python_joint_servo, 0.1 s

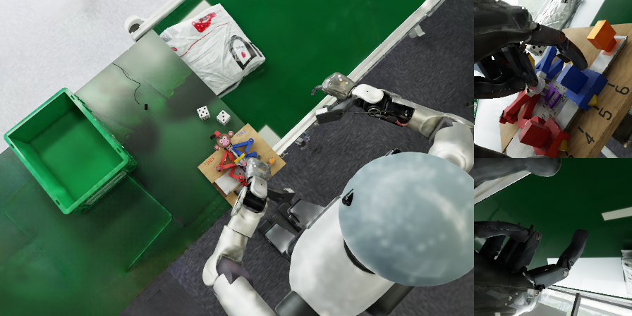R joints 3 -45 13 -111 37 18 18, 347 -341 128, 18 17 -97, 98 -1 18, 54, tips 95 90 104, 39 160 136, 15 103 70, -4 109 76, -20 105 68. L joints -38 8 -71 -88 -68 -47 0, 285 21 61, 8 23 -97, -49 86 17, 83, tips 101 -88 95, 42 -180 132, 15 -102 70, -3 -112 70, -17 -107 70. Camera 246 168 1236, 14 -12 -98, -68 -73 -1
right.servo_j([0.052, -0.781, 0.223, -1.931, 0.646, 0.310, 0.310])
right.gripper.move(0.054)
right.move_thumb(0.095, 0.090, 0.104)
right.move_index(0.039, 0.160, 0.136)
right.move_middle(0.015, 0.103, 0.070)
right.move_ring(-0.004, 0.109, 0.076)
right.move_little(-0.020, 0.105, 0.068)
left.servo_j([-0.659, 0.132, -1.236, -1.534, -1.191, -0.828, 0.003])
left.gripper.move(0.083)
left.move_thumb(0.101, -0.088, 0.095)
left.move_index(0.042, -0.180, 0.132)
left.move_middle(0.015, -0.102, 0.070)
left.move_ring(-0.003, -0.112, 0.070)
left.move_little(-0.017, -0.107, 0.070)

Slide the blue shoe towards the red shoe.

right.gripper.move(0.059)
right.move_thumb(0.095, 0.091, 0.104)
right.move_index(0.039, 0.159, 0.136)
left.servo_j([-0.655, 0.149, -1.235, -1.543, -1.188, -0.828, -0.002])
left.gripper.move(0.088)
left.move_middle(0.015, -0.101, 0.070)
